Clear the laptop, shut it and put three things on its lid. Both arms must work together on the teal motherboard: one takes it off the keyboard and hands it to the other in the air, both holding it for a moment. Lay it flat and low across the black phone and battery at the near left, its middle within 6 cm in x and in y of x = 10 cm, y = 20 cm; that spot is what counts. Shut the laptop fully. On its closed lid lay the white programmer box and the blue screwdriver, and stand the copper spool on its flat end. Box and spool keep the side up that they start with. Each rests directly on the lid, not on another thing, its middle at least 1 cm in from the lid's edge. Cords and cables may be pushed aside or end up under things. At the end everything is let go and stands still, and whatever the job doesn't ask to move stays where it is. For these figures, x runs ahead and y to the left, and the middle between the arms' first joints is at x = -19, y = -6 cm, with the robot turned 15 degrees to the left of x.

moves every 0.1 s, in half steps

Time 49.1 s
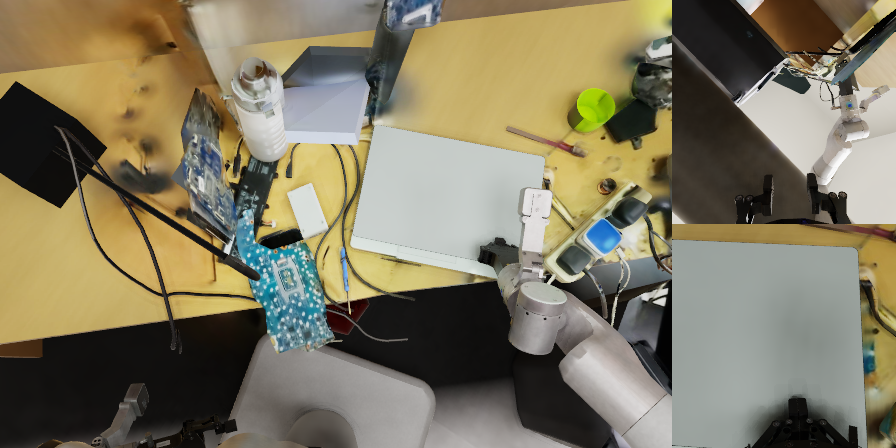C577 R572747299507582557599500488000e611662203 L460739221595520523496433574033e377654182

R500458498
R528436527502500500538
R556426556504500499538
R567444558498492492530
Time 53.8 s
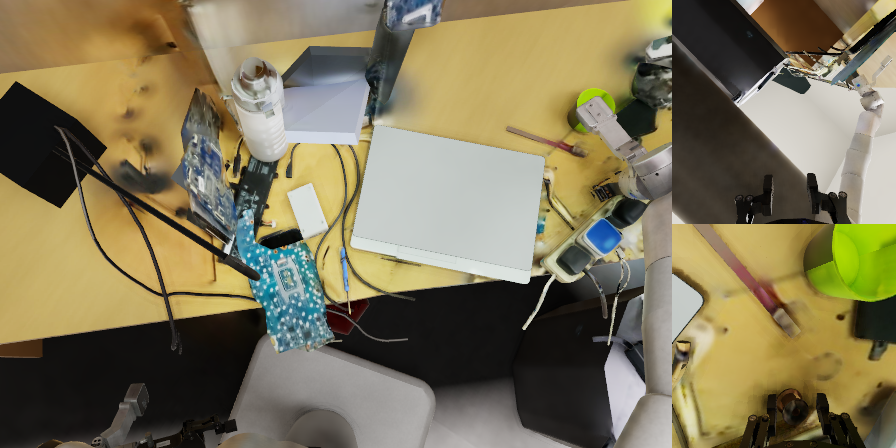C577 R623747327515595529583472548036e589653239 L460739221595520523496433574033e377654182

R498506498500500502492
R500504498500500500465
R502502498500500500469
R500502498500500500476
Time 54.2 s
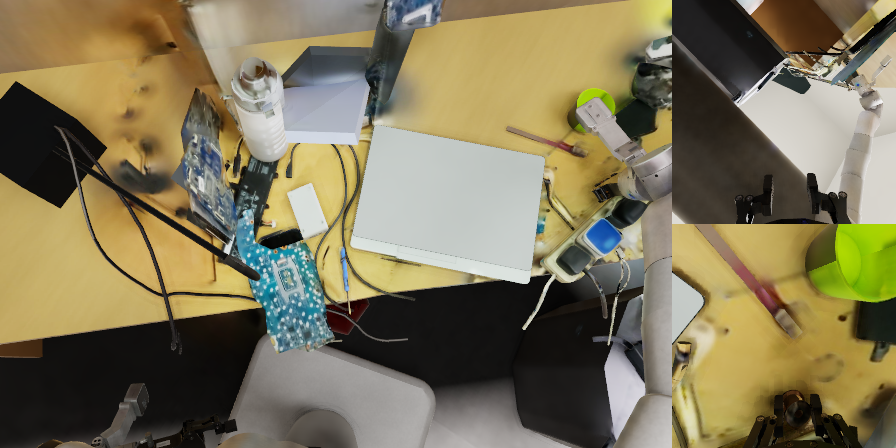C577 R623747327515595529583472548025e590653239 L460739221595520523496433574033e377654182

R500502498498500500476
R500502498498500500476
R500488500
R498476500
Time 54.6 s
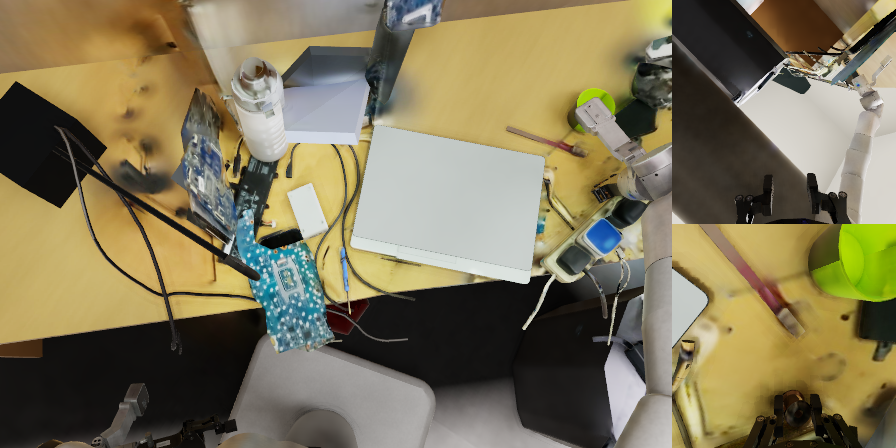C577 R623746327515595528583473548025e590652239 L460739221595520523496433574033e377654182

R501456504
R501444506
R503460505
R503482504
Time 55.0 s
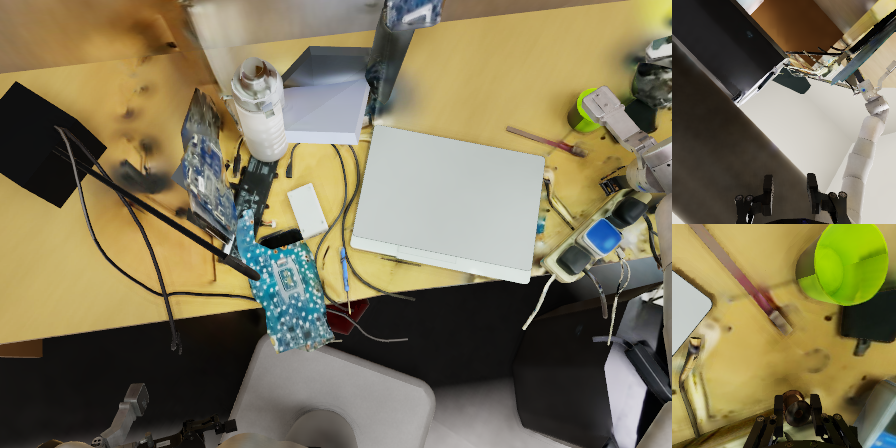C577 R622739327515595528583473548025e593647238 L460739221595520523496433574033e377654182

hold
hold
R504498501
hold
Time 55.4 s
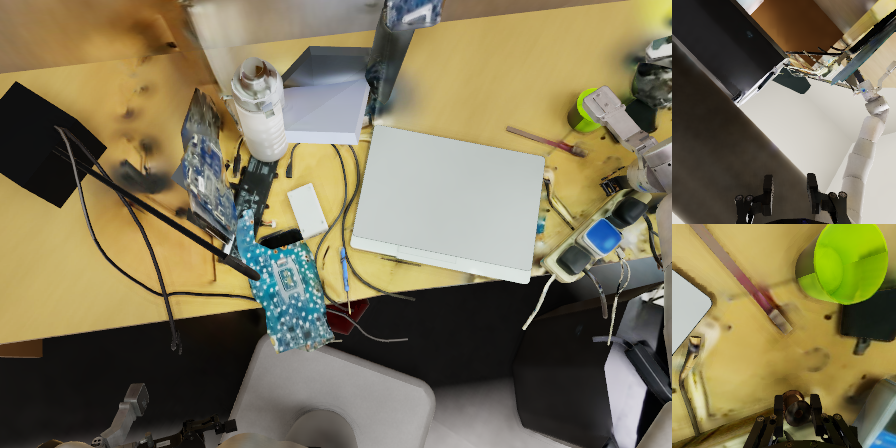C577 R623739327515595528583473548025e593647238 L460739221595520523496433574033e377654182

hold
hold
hold
hold
hold
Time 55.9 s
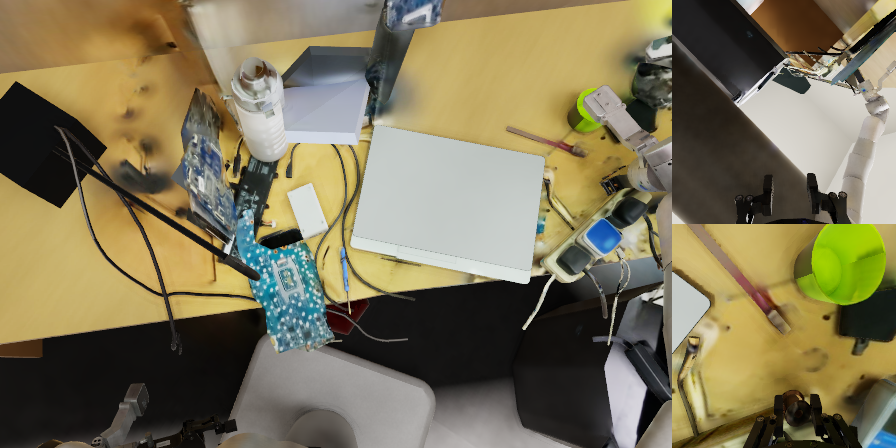C577 R623738328515595528583473548025e593647238 L460739221595520523496433574033e377654182

R477500498500506500490
R455500499500512500490
R431498502500516502490
R425498503500518502490
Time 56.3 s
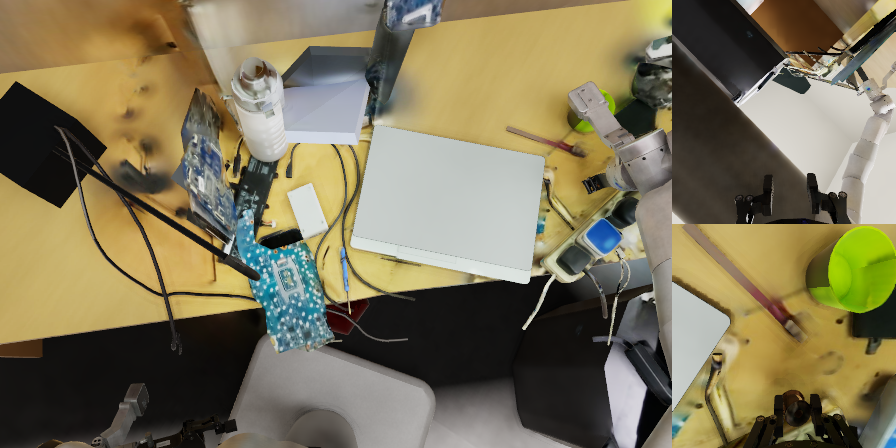C577 R614738327519595527588472539025e594647237 L460739221595520523496433574033e377654182

R431500504500514502490
R431502502500514502490
R424502499500516502490
R424504499501514504490
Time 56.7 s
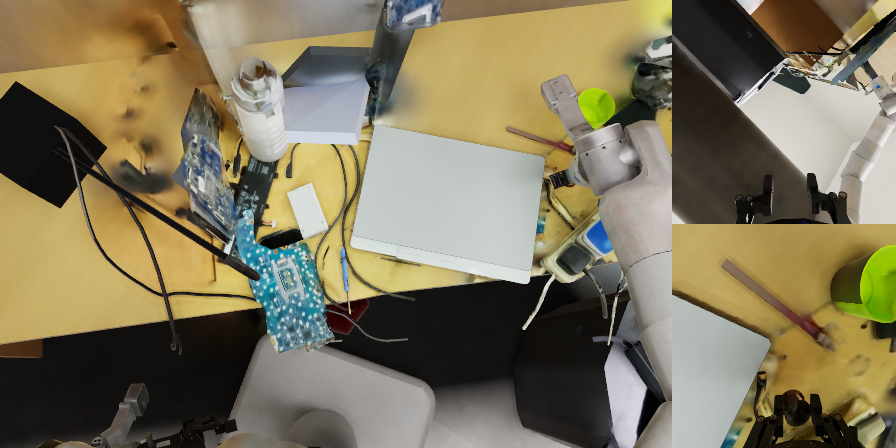C577 R601738328522594525592471528025e592650238 L460739221595520523496433574033e377654182

R422504499499514504490
R429504500498516502490
R429504502498512502490
R453506499498506502490
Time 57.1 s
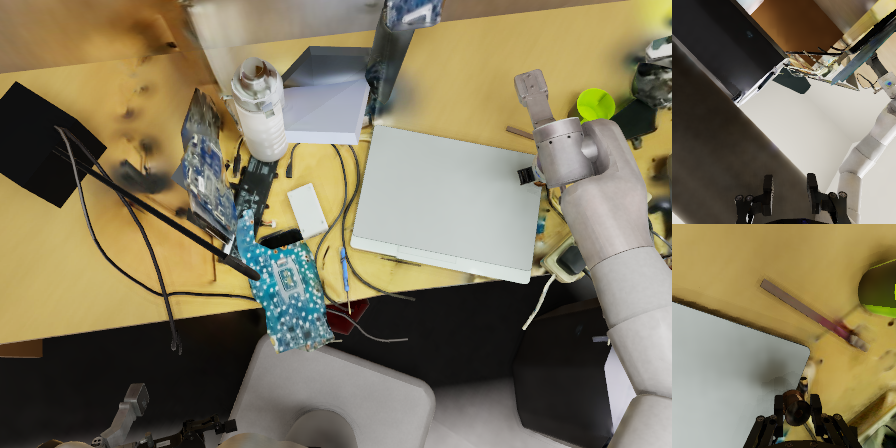C577 R589738328524595522594472518025e588655240 L460739221595520523496433574033e377654182

R463508499500506502490
R469510498500508502490e490496510
R465510499498506502490e488490513
R482502502
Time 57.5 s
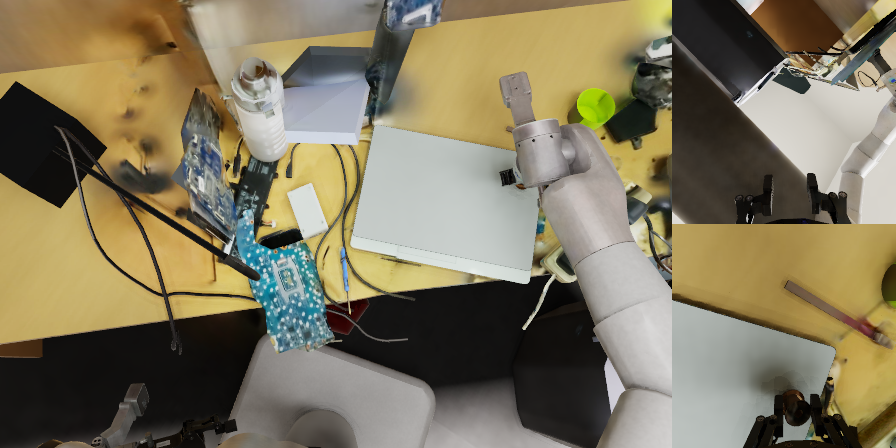C577 R583740328524595520595473514025e586655241 L460739221595520523496433574033e377654182

R491504504
R496512501
R498514498e495486507
R498514498e496480509
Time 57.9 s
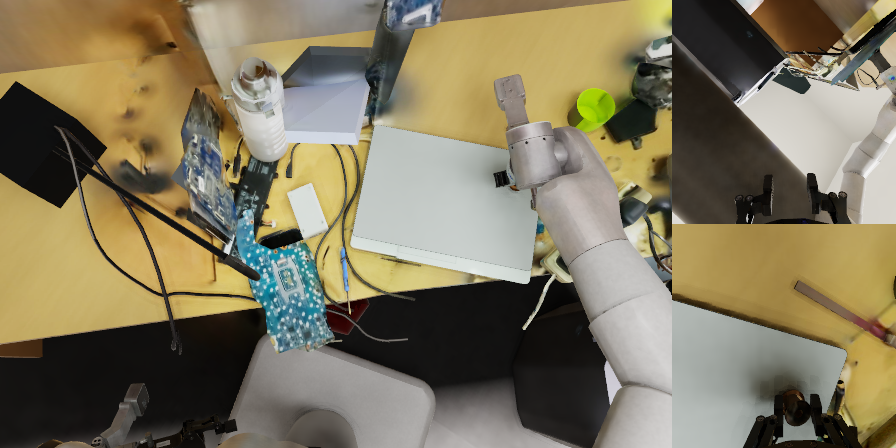C577 R581743327523595520595474513025e585655242 L460739221595520523496433574033e377654182

R505506503
R503506504
R500506502
hold
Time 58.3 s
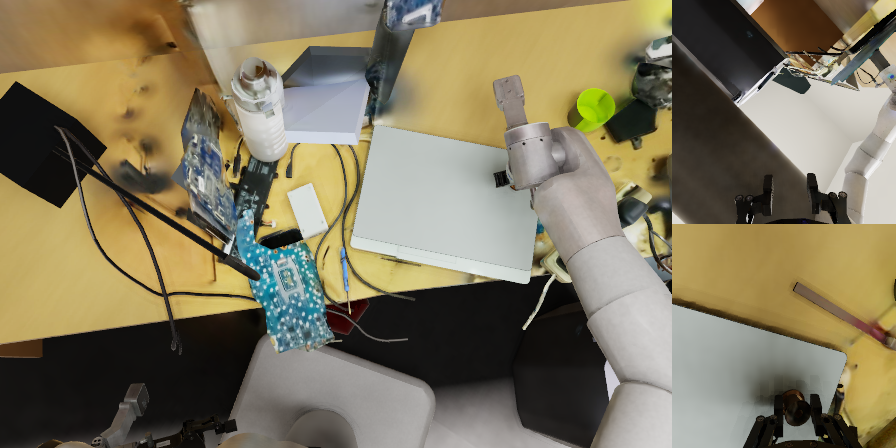C577 R582744328524595521595473514025e584654243 L460739221595520523496433574033e377654182

Re499488504
Re501488504
hold
hold
